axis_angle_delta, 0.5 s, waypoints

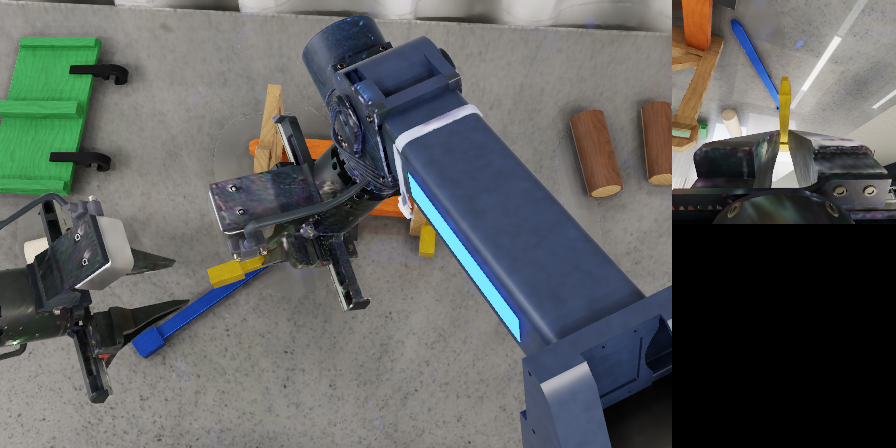R 394 61 137, -23 55 -80, -94 -34 4, 8. L 361 147 147, 31 -82 -48, 93 37 -4, 34. Camera 163 2 834, 35 1 -94, 2 -100 0

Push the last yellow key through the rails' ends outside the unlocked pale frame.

right position: 0.0 0.3 0.1; rotation: 0.41 0.65 0.64 1.4; gripper: 0.0
left position: 0.0 0.0 0.0; rotation: 0.11 0.13 0.99 0.2
